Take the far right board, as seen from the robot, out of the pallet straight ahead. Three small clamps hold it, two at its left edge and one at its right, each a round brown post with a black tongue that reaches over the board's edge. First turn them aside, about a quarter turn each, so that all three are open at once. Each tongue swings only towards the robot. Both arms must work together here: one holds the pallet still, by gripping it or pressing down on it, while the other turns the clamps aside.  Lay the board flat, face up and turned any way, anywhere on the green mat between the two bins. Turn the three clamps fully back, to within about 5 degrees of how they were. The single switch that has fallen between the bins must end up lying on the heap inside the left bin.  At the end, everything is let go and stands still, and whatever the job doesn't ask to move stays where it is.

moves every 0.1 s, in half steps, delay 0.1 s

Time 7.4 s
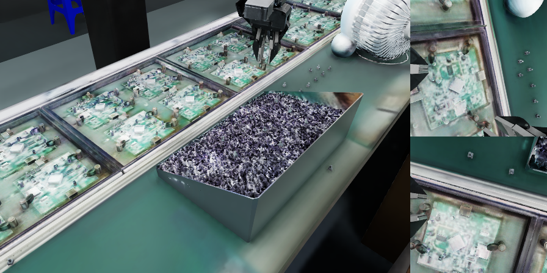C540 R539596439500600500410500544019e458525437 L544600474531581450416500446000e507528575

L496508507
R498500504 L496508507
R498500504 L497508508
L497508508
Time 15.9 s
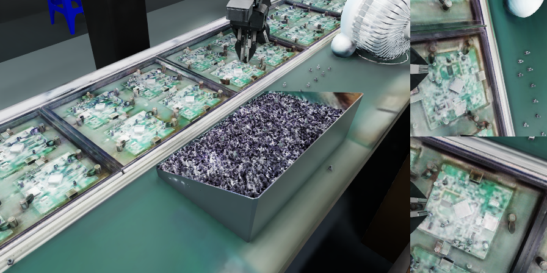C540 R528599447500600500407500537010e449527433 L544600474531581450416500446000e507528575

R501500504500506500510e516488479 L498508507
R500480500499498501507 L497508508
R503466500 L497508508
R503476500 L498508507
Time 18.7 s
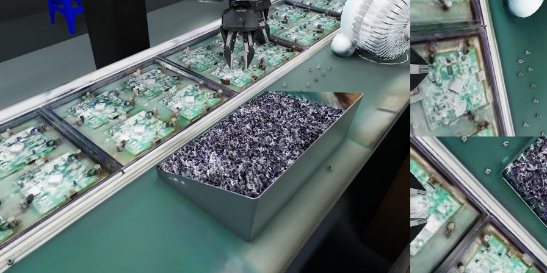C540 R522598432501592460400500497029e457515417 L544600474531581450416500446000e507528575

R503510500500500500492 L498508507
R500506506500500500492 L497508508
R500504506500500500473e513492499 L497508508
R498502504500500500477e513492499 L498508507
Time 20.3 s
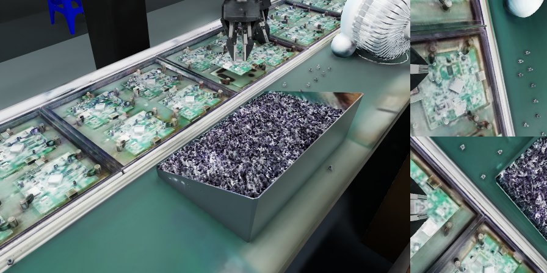C540 R522592432501591460400500496018e459510412 L544600474531581450416500446000e507528575

L497508508
L497508508
L497508508
L498508507
L498508507
L497508508
L497508508
L498508507
R482498481 L497508508
R464496462 L497508508
R451494445 L498508507
R451492442 L498508507
R451492442e462466454 L497508508
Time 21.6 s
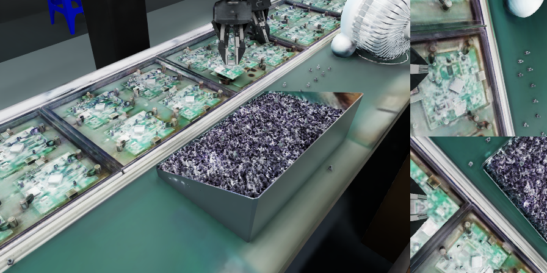C540 R516591424502592460400500496018e454507407 L544600474531581450416500446000e507528575

R449492440e463462455 L497508508
R452486438 L497508508
R454488439 L498508507
R452490441 L498508507
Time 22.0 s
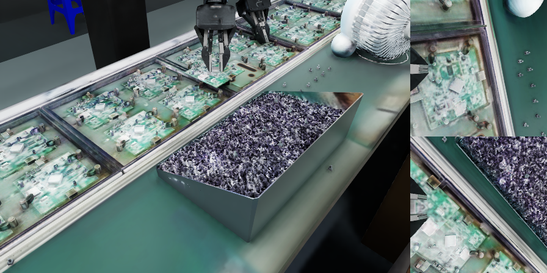C540 R506590413502591460400500496018e445501398 L544600474531581450416500446000e507528575

R452488441 L497508508
R452488441 L497508508
R454488439 L497508508
R454486439 L497508508
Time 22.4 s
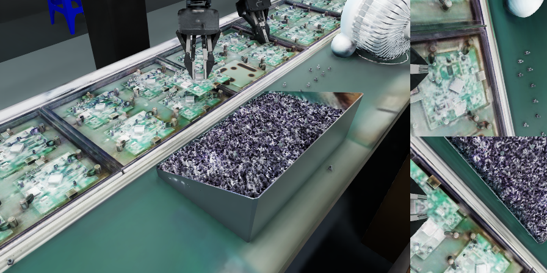C540 R497588402502592460400500495018e434495393 L544600474531581450416500446000e507528575

R455486438 L498508507
R458486438 L497508508
R458484435 L497508508
R459484437 L498508507
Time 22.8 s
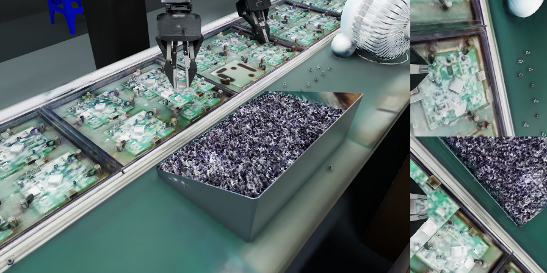C540 R489586390502592460400500495018e423488390 L544600474531581450416500446000e507528575

R461484435 L498508507
R462484434 L497508508
R464484430 L497508508
R465484428 L498508507
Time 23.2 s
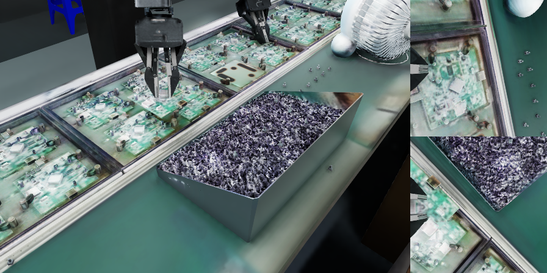C540 R481584378502592460400500495018e414482389 L544600474531581450416500446000e507528575

R467486427e459482506 L497508508
R467486427e463486507 L497508508
R467492430 L498508507
R468494428 L498508507
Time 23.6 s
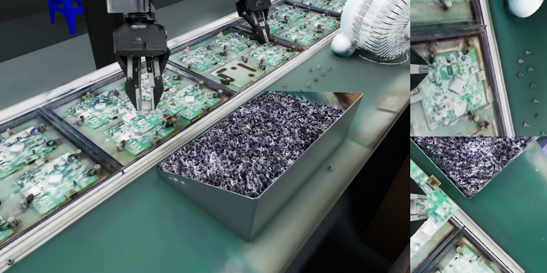C540 R476581364502592460400500495018e407478390 L544600474531581450416500446000e507528575

R474490426 L497508508
R480492423 L497508508
R485498423 L498508507
R488500423 L497508508
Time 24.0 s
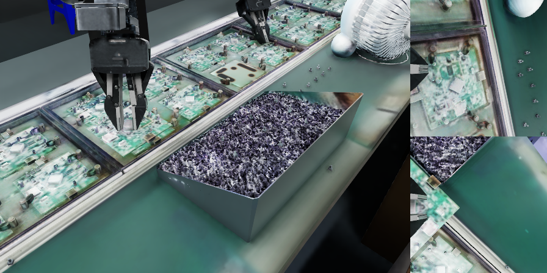C540 R471581352502592460400500495018e405476390 L544600474531581450416500446000e507528575

R497506426 L497508508
R502512426 L498508507
R506516431 L498508507
R513526435e547532497 L497508508
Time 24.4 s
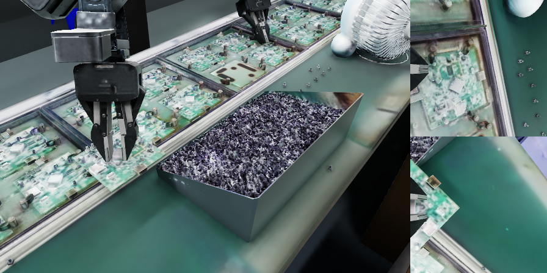C540 R470583335502592460400500496018e412478389 L544600474531581450416500446000e507528575

R519534441e558540500 L497508508
R518544452 L497508508
R517552462 L498508507
R518552472 L498508507
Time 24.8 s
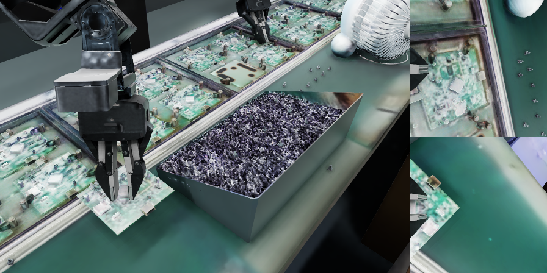C540 R474590323503591459400501496018e423484389 L544600474531581450416500446000e507528575

R509538489 L497508508
R501526499 L497508508
R497524500 L497508508
R497522503 L497508508
